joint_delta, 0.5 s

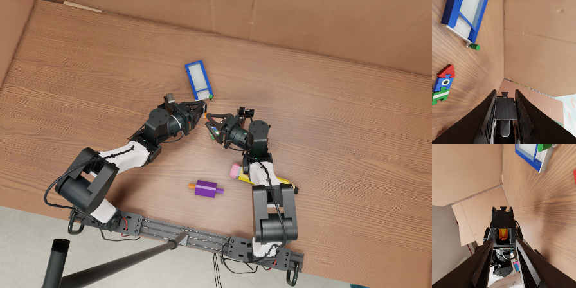R joints 16 104 42 44 -54 97, 366 -7 166, 33 93 -15, -37 -2 -93, 37. L joints -23 100 38 44 15 -99, 410 31 147, 75 -60 -29, 37 1 93, 28. Camera 55 -100 1172, 23 5 -97, 21 -98 0

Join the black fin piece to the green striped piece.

R515511512501530509499 L500500500500500500494
